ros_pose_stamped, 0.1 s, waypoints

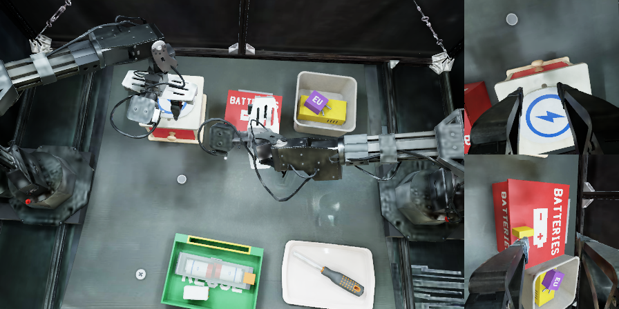R 144 -32 172, 61 20 -76, 78 0 62, 51. L 148 166 168, -25 5 -97, 20 98 0, 37. Camera -182 12 923, 30 0 -95, 4 -100 1
right_pose: {position: {x: 0.1444, y: -0.0321, z: 0.1717}, orientation: {x: 0.641, y: 0.686, z: 0.302, w: 0.164}}
right_gripper: {position: 0.0507}
left_pose: {position: {x: 0.1482, y: 0.1665, z: 0.1683}, orientation: {x: -0.098, y: -0.987, z: -0.013, w: 0.127}}
left_gripper: {position: 0.0367}

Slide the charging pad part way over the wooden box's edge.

right_pose: {position: {x: 0.1224, y: 0.0171, z: 0.1717}, orientation: {x: 0.616, y: 0.688, z: 0.337, w: 0.186}}
right_gripper: {position: 0.0513}
left_pose: {position: {x: 0.1978, y: 0.1785, z: 0.1683}, orientation: {x: -0.001, y: -0.992, z: -0.002, w: 0.130}}
left_gripper: {position: 0.0362}
